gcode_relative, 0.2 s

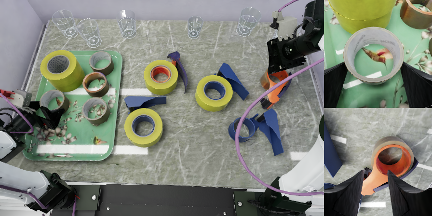R 427 -359 110, 37 13 -92, 32 -95 -1, 39. L 296 422 38, 90 -32 -29, -33 -94 4, 86. Camera -1 2 731, 40 3 -92, 3 -100 -2

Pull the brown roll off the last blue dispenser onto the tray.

T1 G91 G1 X0.0 Y0.0 Z0.0 A0.0 B0.0 C0.0 S38.8
T2 G91 G1 X0.0 Y0.0 Z0.0 A0.0 B0.0 C0.0 S86.4
